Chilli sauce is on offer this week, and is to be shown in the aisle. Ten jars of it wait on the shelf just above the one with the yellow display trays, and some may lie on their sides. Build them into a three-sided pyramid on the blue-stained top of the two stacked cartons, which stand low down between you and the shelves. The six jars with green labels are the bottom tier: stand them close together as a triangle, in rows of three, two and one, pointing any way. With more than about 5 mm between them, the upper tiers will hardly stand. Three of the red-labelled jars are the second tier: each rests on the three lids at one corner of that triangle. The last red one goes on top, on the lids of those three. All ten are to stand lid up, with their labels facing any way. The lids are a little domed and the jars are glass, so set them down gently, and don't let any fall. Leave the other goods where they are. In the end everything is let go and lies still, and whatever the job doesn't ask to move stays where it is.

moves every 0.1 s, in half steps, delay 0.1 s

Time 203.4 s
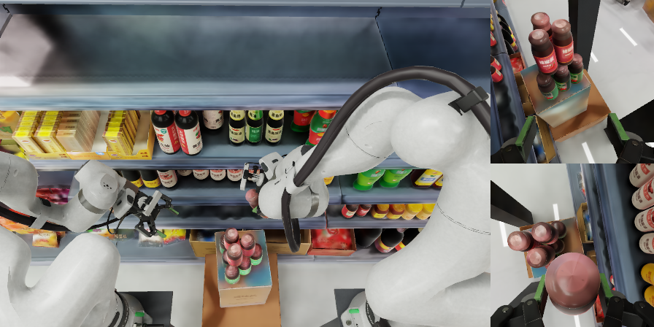C558 R514763369457590501506502600057e594617340 L444783358570566472463500407080e357644325

R448520440498468554490
R439524431498468554490
R433526429498472550490
R435522437499478544490
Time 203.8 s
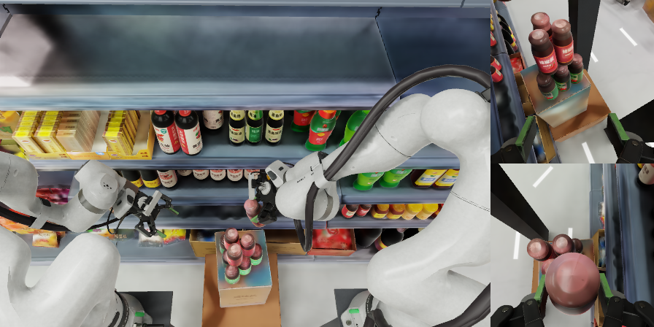C558 R510767361442581490490505599057e610630350 L444783358570566472463500407080e357644325

R436518447501484538490
R445516460502486532490
R454514466502488526490
R464514471502490520490
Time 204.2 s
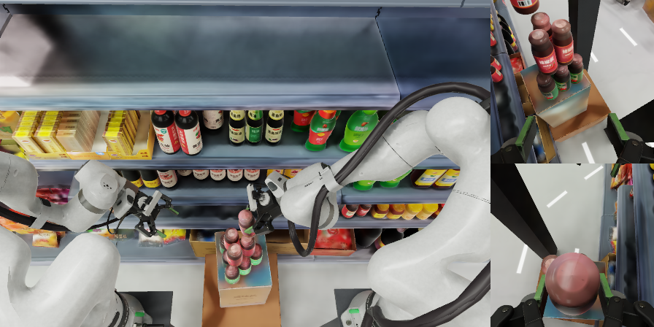C558 R504770355432572484481504598057e620645354 L444783358570566472463500407080e357644325

R470512472503492518490
R476510474503494514490
R480508474501494514490
R482508475501494512490
